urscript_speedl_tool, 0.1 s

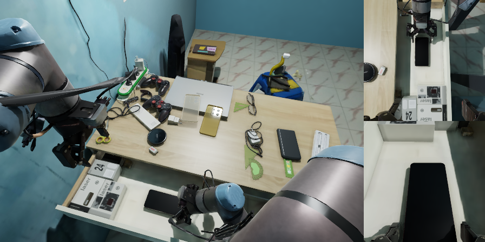R -12 835 232, -53 84 14, 26 0 97, 88. L -222 452 265, 10 99 -3, -26 0 -97, 88. Camera 762, 0 78 63, 100 -1 0

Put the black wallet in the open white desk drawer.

speedl(in_tool([0.045, 0.051, -0.179, 0.16, -0.11, -0.25]), a=5) # right
rq_move(0) # right
speedl(in_tool([0.000, 0.000, 0.000, 0.00, 0.00, 0.00]), a=5) # left
rq_move(0) # left
